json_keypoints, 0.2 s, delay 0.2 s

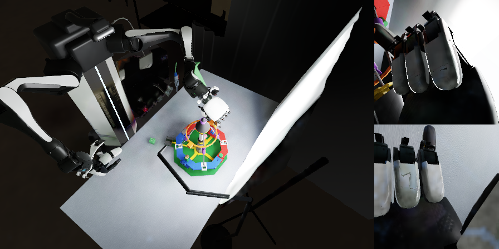R 277 -218 125, 50 82 -29, 20 22 96, 91, tips 35 125 70, 36 8 77, 23 74 8, 39 72 -5, 53 72 -17. L 523 197 204, 4 -33 -94, 100 2 4, 18, tips 31 -95 70, 31 -50 72, 20 -74 9, 32 -73 -5, 47 -73 -20. Camera 792 -290 1024, -36 40 -84, 74 67 0
{"right": {"points": [217.1, -315.7, 159.9, 266.2, -229.7, 72.3, 288.2, -205.7, 178.3], "thumb": [35.2, 125.4, 69.6], "index": [36.0, 8.5, 77.3], "middle": [23.3, 73.7, 8.2], "ring": [38.7, 71.9, -4.9], "little": [52.6, 72.3, -16.8]}, "left": {"points": [518.1, 236.7, 317.0, 541.8, 197.9, 204.4, 504.3, 197.0, 203.1], "thumb": [30.9, -94.5, 70.0], "index": [30.9, -49.8, 72.3], "middle": [19.5, -73.8, 8.9], "ring": [32.2, -72.9, -4.5], "little": [47.3, -72.7, -19.9]}}

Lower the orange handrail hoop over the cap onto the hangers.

{"right": {"points": [217.2, -315.7, 159.8, 265.8, -230.0, 70.3, 288.7, -205.3, 180.3], "thumb": [35.3, 124.7, 69.7], "index": [36.2, 9.2, 77.3]}, "left": {"points": [518.6, 238.9, 303.6, 534.0, 200.7, 190.5, 514.1, 200.1, 189.7], "thumb": [30.8, -94.7, 70.0], "ring": [32.1, -72.9, -4.7]}}
